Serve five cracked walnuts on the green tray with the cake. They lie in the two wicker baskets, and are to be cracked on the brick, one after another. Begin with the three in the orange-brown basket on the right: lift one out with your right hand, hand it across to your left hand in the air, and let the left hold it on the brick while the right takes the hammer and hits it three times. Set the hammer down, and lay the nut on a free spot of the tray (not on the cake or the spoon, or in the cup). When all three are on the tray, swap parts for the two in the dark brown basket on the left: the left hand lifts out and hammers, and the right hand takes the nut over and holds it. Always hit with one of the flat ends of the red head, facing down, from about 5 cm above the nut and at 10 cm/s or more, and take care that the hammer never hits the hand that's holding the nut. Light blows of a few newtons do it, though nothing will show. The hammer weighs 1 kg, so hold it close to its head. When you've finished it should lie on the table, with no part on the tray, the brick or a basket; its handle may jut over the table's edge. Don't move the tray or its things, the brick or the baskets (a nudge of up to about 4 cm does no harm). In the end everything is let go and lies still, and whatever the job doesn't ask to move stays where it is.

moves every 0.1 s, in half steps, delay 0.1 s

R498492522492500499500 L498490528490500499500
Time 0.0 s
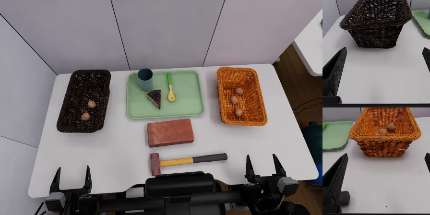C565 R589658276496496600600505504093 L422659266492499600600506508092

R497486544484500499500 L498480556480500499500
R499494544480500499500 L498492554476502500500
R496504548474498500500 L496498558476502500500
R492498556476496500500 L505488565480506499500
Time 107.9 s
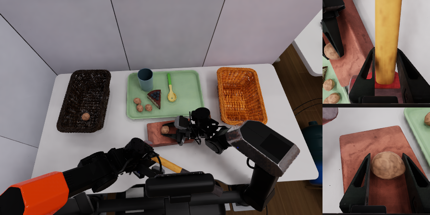C565 R501676305405529512513500599037 L495669277562575524467553422024

L527432538539520465490
L527430538539520465490
L527430540539518463490
L527430542541518463490
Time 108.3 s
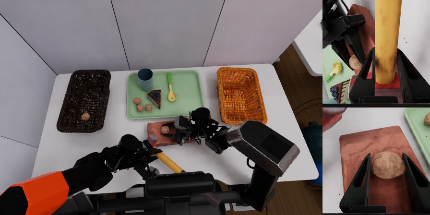C565 R501676305405529512513500599037 L498665281577560524464570438024

L527434540541520465490
L527434540539520467490
L527434542539520467490
L525434542541520467490
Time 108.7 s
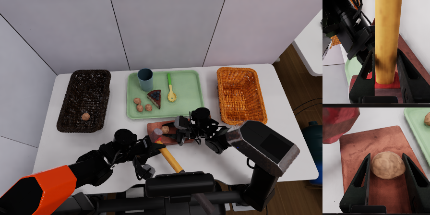C565 R501676305405529512513500599037 L502662285588543519468585457024

L523436540541516467490
L519440536536514471490
L518444529532512474490
L512446523525506482490
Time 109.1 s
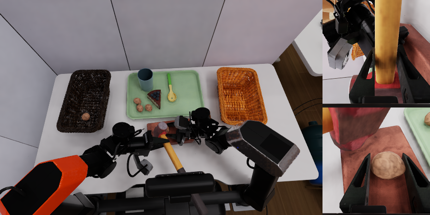C565 R501676305405529512513500599037 L506658290595528513476594474024

L510446521523506482490
L513440519526508480490
L514434523532508476490
L512436525532508476490
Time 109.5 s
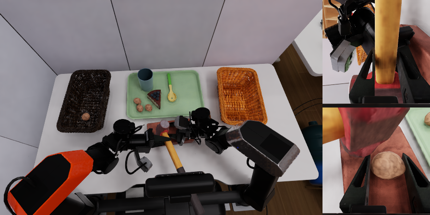C565 R501676305405529512513500599037 L507658291597523509479596480024

L510438521528508478490
L507444517523504484490
L505446512521500488490
L503444510519500487490
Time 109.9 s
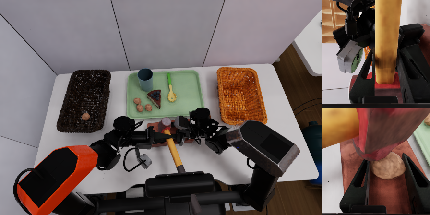C565 R501676305405529512513500599037 L509657293598518505483598487024

L503444508519500485490
L503444508519500485490
L503444508519500485490
L502456506513500491490
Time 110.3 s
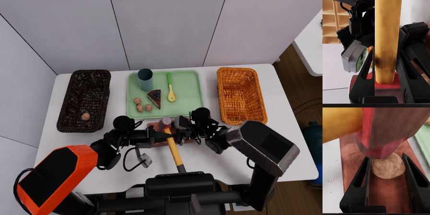C565 R501676305405529512513500599037 L509655294599516506485598490024

L500470504509500493490
L500484502504500496490
L500496500
hold
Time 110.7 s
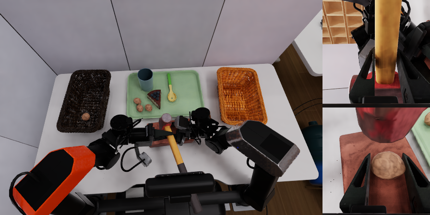C565 R501676305405529512513500599037 L509650295599512506489599494024

hold
L498486506
L495470512
L495500510
L498538506
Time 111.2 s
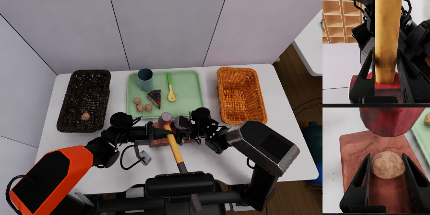C565 R501676305405529512513500599037 L509648296599512506488599494024

L500580500
L500604500494500506490
L500592500494500506490
L500528500
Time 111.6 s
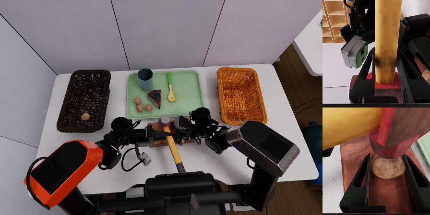C565 R501676305405529512513500599037 L508658296599510507490599497024

L500472500496500504490
L498452500
L500428498
L500412500
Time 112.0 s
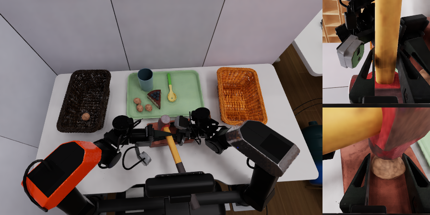C565 R501676305405529512513500599037 L508656296599514506487599493024

L500466498
L500526496
L500580496
L502606498491500507490
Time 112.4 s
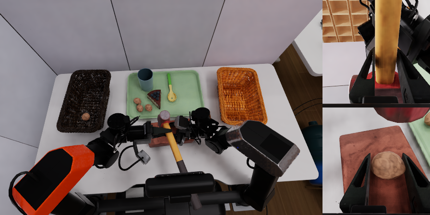C565 R501676305405529512513500599037 L508650297599509508491600498024

L502592500492500505490
L502526500
L500472500
L500452498
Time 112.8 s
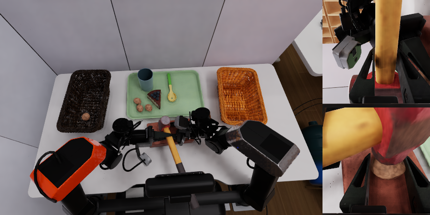C565 R501676305405529512513500599037 L508659296599511507489599495024

L500428498
L500414500506500496490
L500466498506500496490
L500526496504500496490
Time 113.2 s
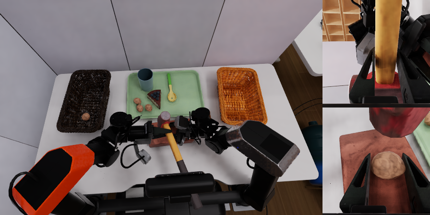C565 R501676305405529512513500599037 L508649297599512508488599494024

L502580496
L502606496491502507490
L502594498494502506490
L502526498
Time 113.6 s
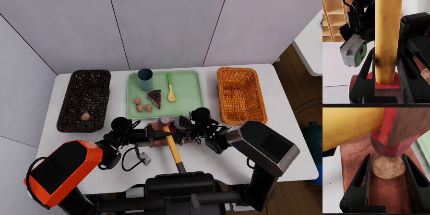C565 R501676305405529512513500599037 L508658296599510507490599497024

L500472500494500504490
L498452498494498504490
L493432489492492505490
L489424483487486509490
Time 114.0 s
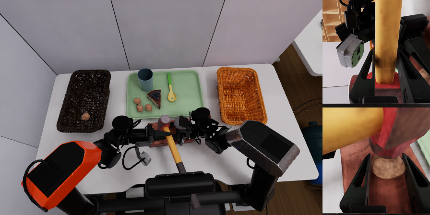C565 R501676305405529512513500599037 L508656297599515508486599491024

L486442471481482513490
L487460465481482513490
R506482502498504494490 L487484463477480516490
R512466505497506490490 L487496463475480516490
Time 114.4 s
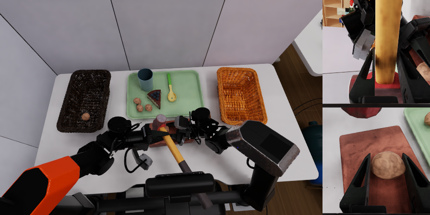C565 R501676305405530512513500599037 L505650293594528519478594473024

R521454516495508484490 L487500465475480516490
R522442526497510484490 L488500467477480516490
R523440538499512484490 L488504469477480516490
R523450538499510484490 L490508469475482516490
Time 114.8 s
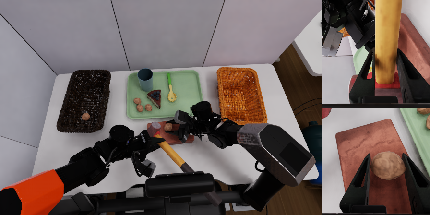C565 R505672308411543515519504598037 L501653287585545528472583451024

R523464544497510482490 L490512471475482516490
R523474546497512482490 L492516473475480518490
R520482550495512482490 L492522475473480518490
R522488548496510480490 L492526475473480518490
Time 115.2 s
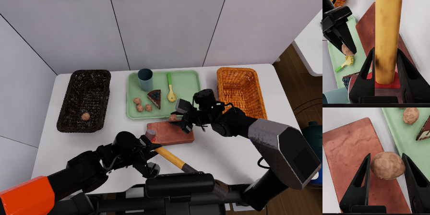C565 R510666315419555520526504596037 L497656282574561530472568432024

R522496552494510479490 L492532477472480520490
R520500552494512479490 L492538477472480522490
R520504552494512479490 L494542479470478524490
R520506550494510479490 L494546479470478524490
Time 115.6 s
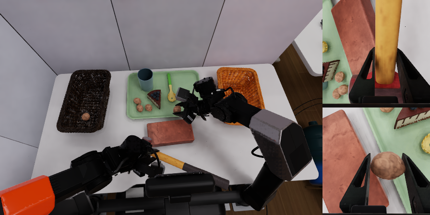C565 R515665324430567523534503594037 L495661278561574528477551417024

R522512550494510477490 L493552481470480524490
R520516552492510477490 L489560481470480526490
R519532548492510479490 L487566483470478528490
R519548548494512479490 L487570483468478528490
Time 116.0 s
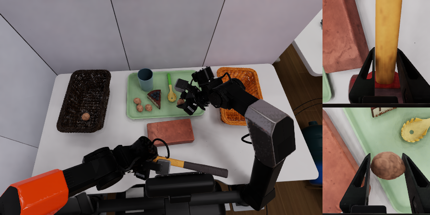C565 R520666333442578525541501591037 L494668275548585521486531406024

R514562533493508483490 L489570485470480528490
R506562521495504490490 L489568489474484526490
R505554512496504494490 L487560489476488522490
R504532506 L487542491485492517490
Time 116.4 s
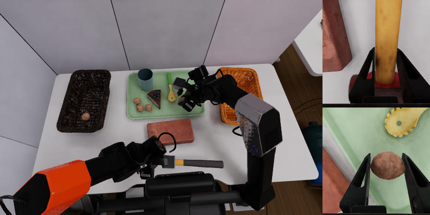C565 R522676339451584525545500589037 L494677273536592512496515401024

R502524504 L484538493487492517490
R502524504 L484536493487492515490
R502524502 L483540491485492517490
R502520500 L483538489485492517490
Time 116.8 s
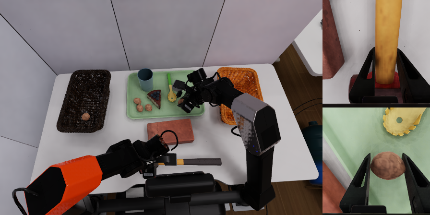C565 R523681340452584525546500589037 L494682273532594508500508400024

R502518500 L483534491487494515490
R502516502 L483530491489494515490
R502516502498500498490 L481530491489494515490
R502514502 L481526489489496513490
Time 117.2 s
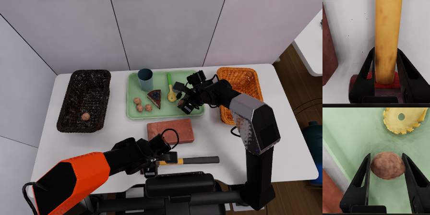C565 R523684340452584525546500589037 L494685273528596505504504400024

R500508502 L481522489491498513531
L481518489493498512531
R500500502500502500514 L479518488493498512526
R500502500500502500514 L467530480489500517507
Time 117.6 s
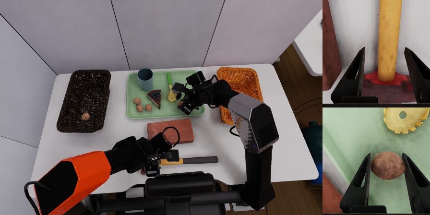C565 R523686340453585524546500589037 L496684275531595506505504400050

R500502500500500500512 L467532480489500519500
L467534482489500519500
L477526486493500514500
L485518491495500510500
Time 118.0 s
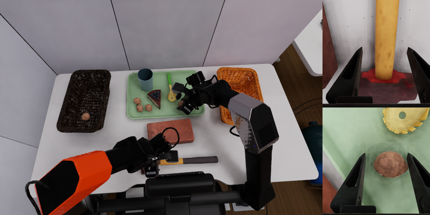C565 R523686340453585524546500589049 L494686273528596503505502400054

L490508495
L496504498
hold
hold
